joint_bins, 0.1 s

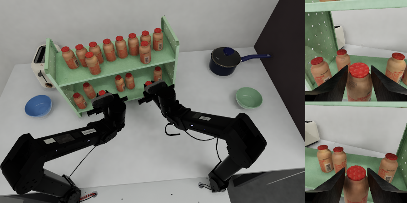R joints 37 89 49 31 14 0, 408 -48 177, 90 39 -19, 40 -92 1, 36. L joints -45 88 45 26 -67 -14, 368 156 186, 91 38 -14, 38 -92 -4, 35. Camera -118 -33 843, 54 -3 -84, -9 -100 -2

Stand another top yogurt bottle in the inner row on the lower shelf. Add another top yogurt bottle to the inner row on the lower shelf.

126 139 137 130 126 128 68 136 135 130 135 135 130 68
